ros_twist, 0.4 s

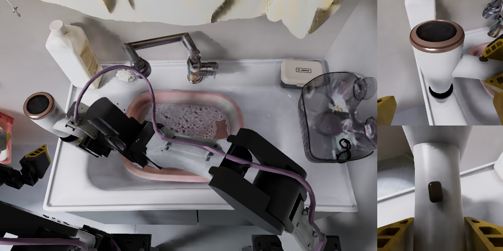R 270 282 120, 30 79 -54, 94 -35 1, 45. L 215 392 187, 87 -28 -40, -30 -95 1, 94. Camera -2 2 760, 41 4 -91, 1 -100 -4

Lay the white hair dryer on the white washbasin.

right_twist: {linear: {x: -0.002, y: -0.001, z: -0.033}, angular: {x: 0.00, y: 0.00, z: 0.00}}
right_gripper: {position: 0.000}
left_twist: {linear: {x: 0.000, y: 0.000, z: -0.001}, angular: {x: 0.00, y: 0.01, z: 0.00}}
left_gripper: {position: 0.094}
